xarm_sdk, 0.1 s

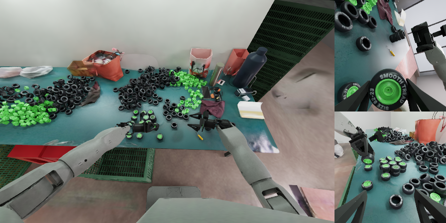R 547 -94 175, 26 96 -11, 96 -26 -2, 69. L 519 137 135, 21 -93 -31, -35 -36 86, 50. Base. Head 0 56. Camera 161 60 867, 55 0 -83, 0 -100 0
right.set_servo_cartesian([547.4, -94.0, 174.6, -171.3, -83.4, 66.0])
right.set_gripper_position(654)
left.set_servo_cartesian([518.5, 137.4, 134.7, 109.6, -23.8, 4.4])
left.set_gripper_position(477)
base.move(0.0, 0.0, 0.0)
head.move(0.0, 56.1)

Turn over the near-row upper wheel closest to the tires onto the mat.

right.set_servo_cartesian([556.4, -151.7, 162.8, -170.5, -72.6, 62.8])
right.set_gripper_position(636)
left.set_servo_cartesian([515.7, 156.2, 121.3, 122.8, -28.5, -3.3])
left.set_gripper_position(81)
